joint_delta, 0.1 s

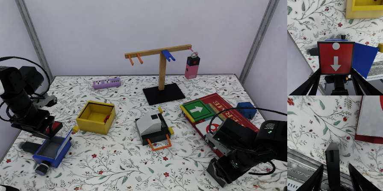R joints 52 63 36 -51 5 20, 133 -252 62, 21 11 -97, 52 -85 2, 56. L joints -7 78 66 -74 0 6, 229 370 141, 6 -1 -100, -23 -97 -1, 70. Camera -166 0 647, 76 2 -65, 1 -100 -1

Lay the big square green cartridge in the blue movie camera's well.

R495506490537487487499 L491547592425514574486
